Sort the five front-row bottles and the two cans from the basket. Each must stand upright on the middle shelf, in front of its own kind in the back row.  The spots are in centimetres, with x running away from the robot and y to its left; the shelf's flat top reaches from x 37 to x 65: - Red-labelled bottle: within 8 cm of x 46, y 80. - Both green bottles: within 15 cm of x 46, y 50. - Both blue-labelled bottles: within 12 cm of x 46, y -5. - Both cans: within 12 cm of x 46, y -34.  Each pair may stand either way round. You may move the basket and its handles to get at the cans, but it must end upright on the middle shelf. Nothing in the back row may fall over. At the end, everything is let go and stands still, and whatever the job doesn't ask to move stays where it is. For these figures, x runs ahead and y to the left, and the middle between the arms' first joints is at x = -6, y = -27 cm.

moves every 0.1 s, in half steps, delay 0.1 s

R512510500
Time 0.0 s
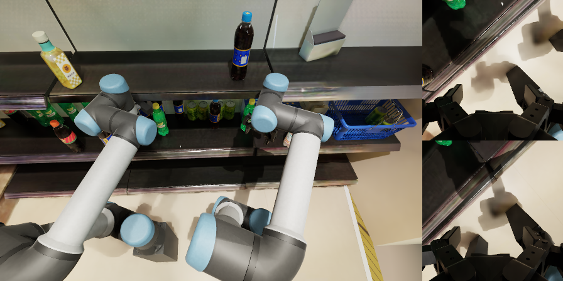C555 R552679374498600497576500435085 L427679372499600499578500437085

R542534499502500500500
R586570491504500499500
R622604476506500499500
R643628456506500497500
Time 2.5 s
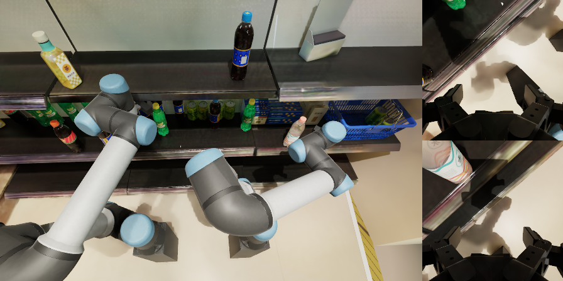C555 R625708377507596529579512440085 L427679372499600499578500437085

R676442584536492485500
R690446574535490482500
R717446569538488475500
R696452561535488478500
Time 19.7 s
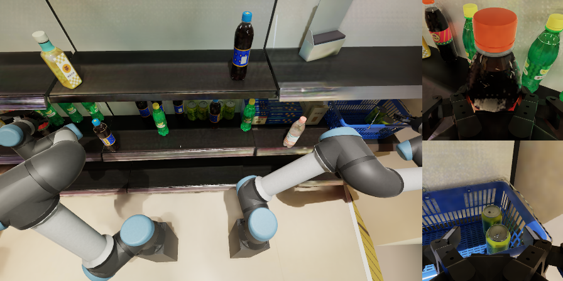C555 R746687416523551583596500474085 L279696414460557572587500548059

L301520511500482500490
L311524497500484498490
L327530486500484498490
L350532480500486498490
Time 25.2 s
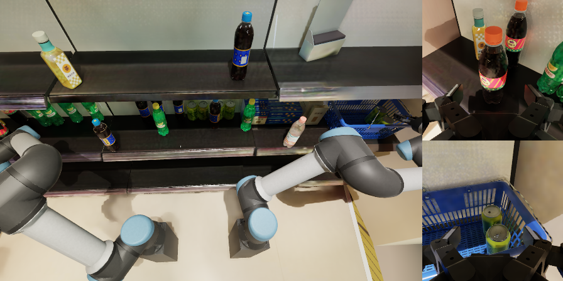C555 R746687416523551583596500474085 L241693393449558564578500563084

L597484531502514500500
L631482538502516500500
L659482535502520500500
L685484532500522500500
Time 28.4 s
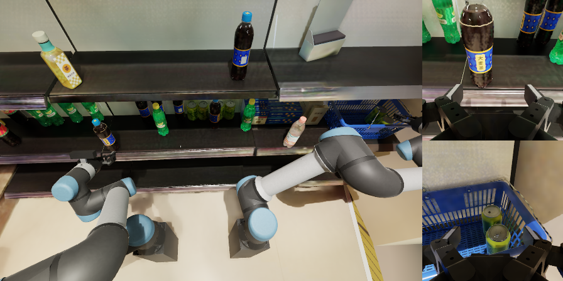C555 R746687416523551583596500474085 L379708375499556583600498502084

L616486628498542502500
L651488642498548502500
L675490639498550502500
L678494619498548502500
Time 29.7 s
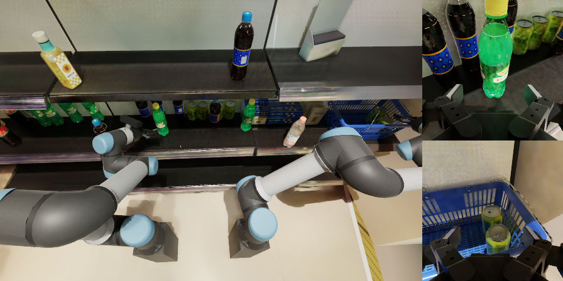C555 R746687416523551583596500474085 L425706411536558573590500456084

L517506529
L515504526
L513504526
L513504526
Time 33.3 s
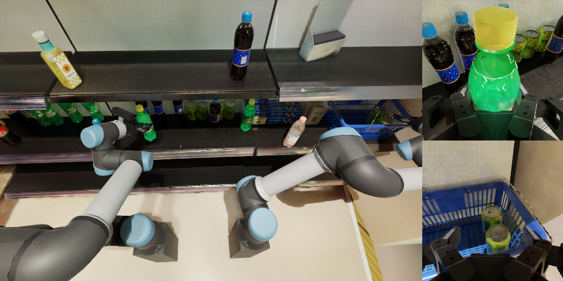C555 R746687416523551583596500474085 L424690406536558573590500456058

L500496498
L500496498
L498496498
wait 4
L483502495500494500490
L436512481500482500490
L375522457500466500490
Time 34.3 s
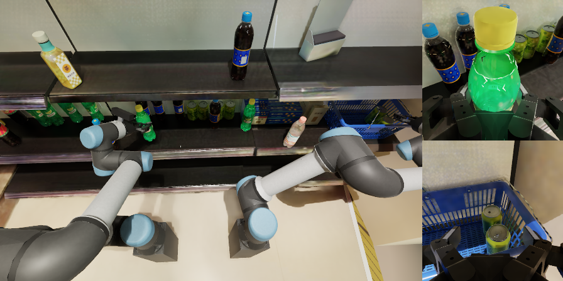C555 R746687416523551583596500474085 L421690405533558574591500459058

L323532430500454500490
L302538401500446500490
L304540383500442500490
L329538374500444500490
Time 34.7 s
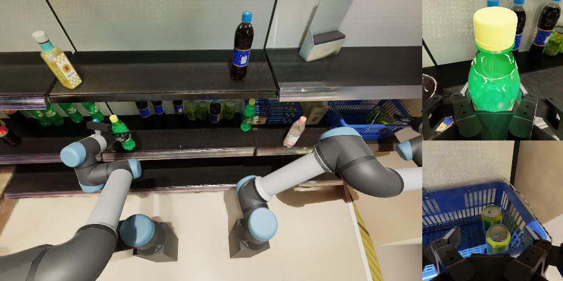C555 R746687416523551583596500474085 L388696390509558581599500489058

L369530389498454500490
L419522421498470500490
L463510464500488500490
L492504489
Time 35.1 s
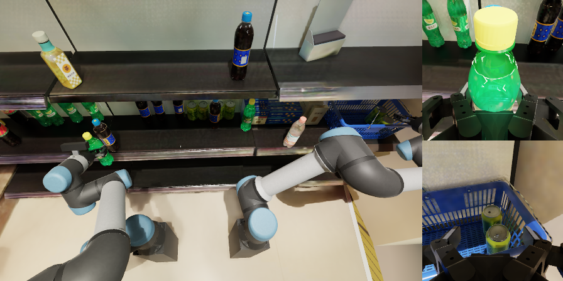C555 R746687416523551583596500474085 L370700374491558581599500511058

hold
hold
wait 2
L489496508500498500490
L464484529500494500490
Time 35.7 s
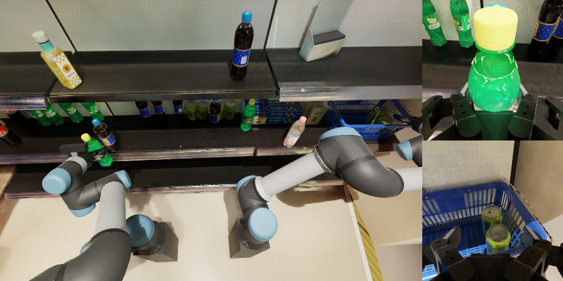C555 R746687416523551583596500474085 L370700374491558581599500511058

L425468560500488500490
L382458588500484500490
L342458607500480500490
L311468615500476500490
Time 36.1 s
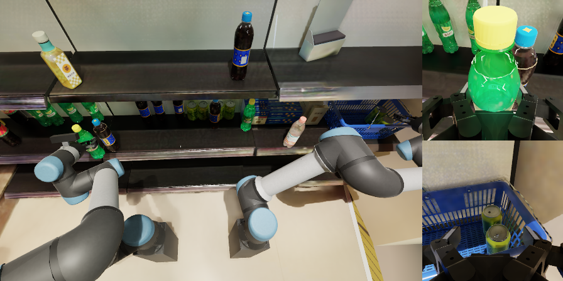C555 R746687416523551583596500474085 L352694387484558580598500519058

L289486617500474500490
L273506608500474500490
L273530591500476500490
L285544569502476500490
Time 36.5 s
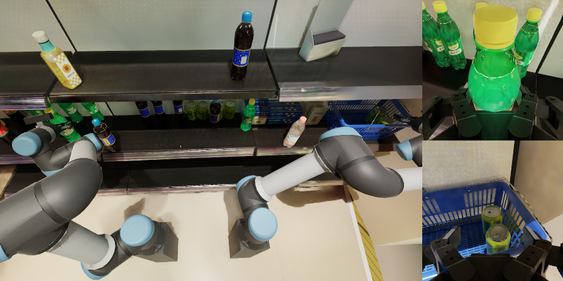C555 R746687416523551583596500474085 L313694407472558576594500534058

L312552550502480500490
L353548530500484500490
L405534517500490500490
L457516508
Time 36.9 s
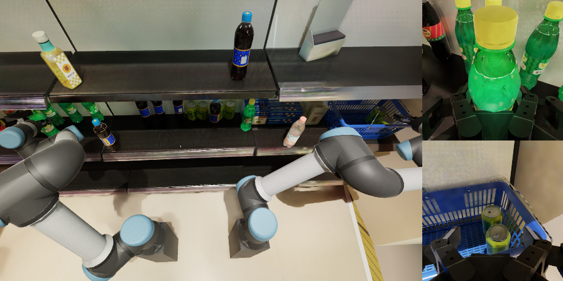C555 R746687416523551583596500474085 L285702414464558573590500544058

L488504502
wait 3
L498510500
L498524500
L498534500
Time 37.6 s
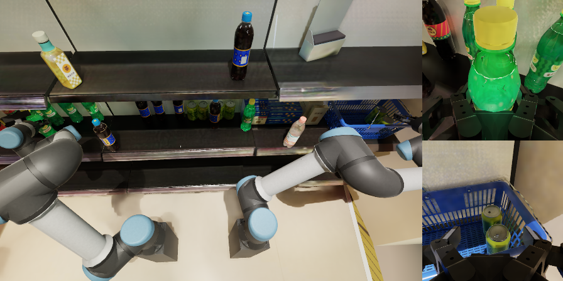C555 R746687416523551583596500474085 L283704414463557573589500545058

L500526500
L500518500
L500514500
L500514500500500500527
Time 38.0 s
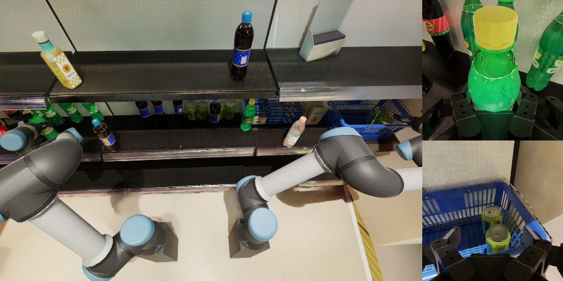C555 R746687416523551583596500474085 L283707414463557573589500545058

L502510500500500500527
L502506498498500500527
L502506498498500500520
L502506500498500500509
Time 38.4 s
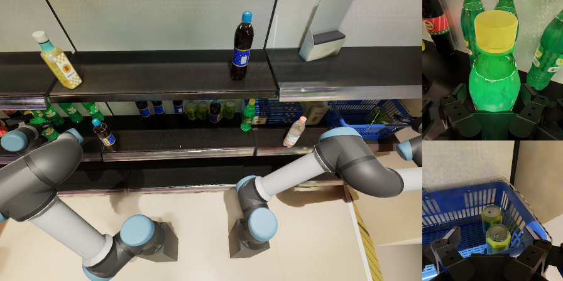C555 R746687416523551583596500474085 L283708414463557573589500545085

L502504500
L502504500
hold
hold
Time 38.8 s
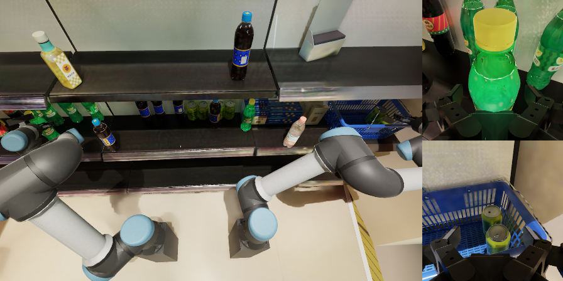C555 R746687416523551583596500474085 L283709414463557573589501545085

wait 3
L513480473
L529460444
L539442422
L539438420
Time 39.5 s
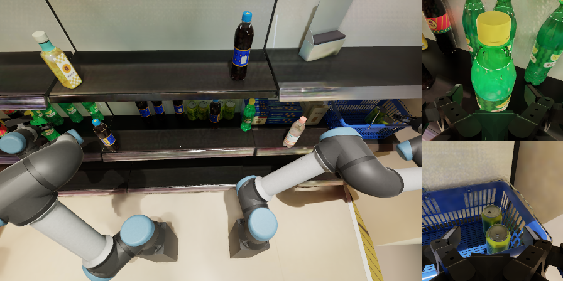C555 R746687416523551583596500474085 L287704407463558573589501545085

L539438420
L539438420
L539438420
L539438420
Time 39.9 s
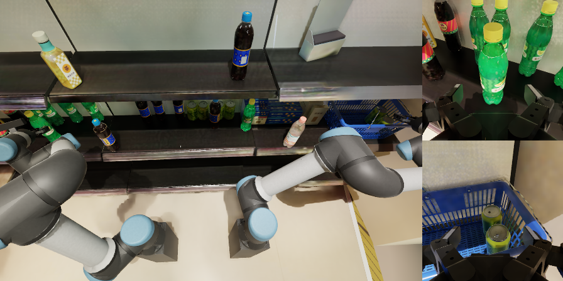C555 R746687416523551583596500474085 L294693393463558573589501545085

L538438418
L538438418
L523458447
L510480476
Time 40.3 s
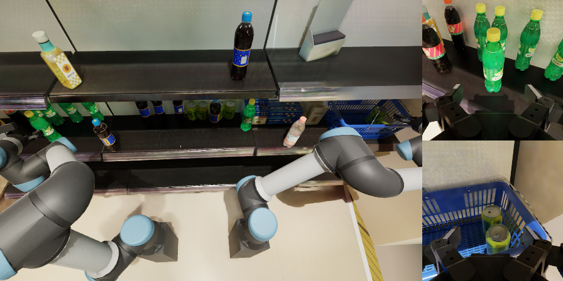C555 R746687416523551583596500474085 L301683379463558573589501545085

hold
hold
L517502505502502500500
L565512523500508500500
L633528539500514500500
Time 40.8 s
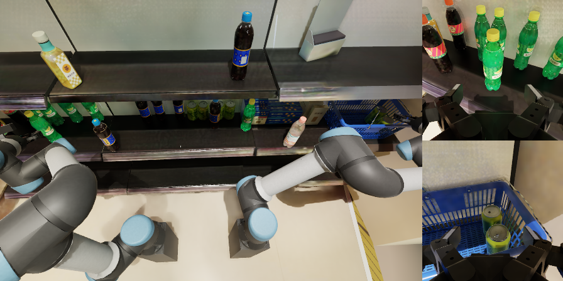C555 R746687416523551583596500474085 L304684380464558574590500544085

L693544545500520500500
L729558532500524500500
L738568510500528500500
L725572488500528500500
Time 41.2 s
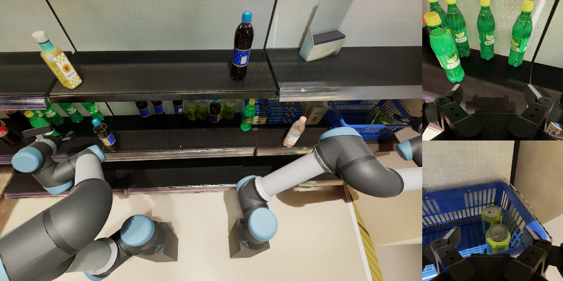C555 R746687416523551583596500474085 L342694386475558577595500530085

L692570470502524500500
L646558466502520500500
L590538472502512500500
L541516489502506500500
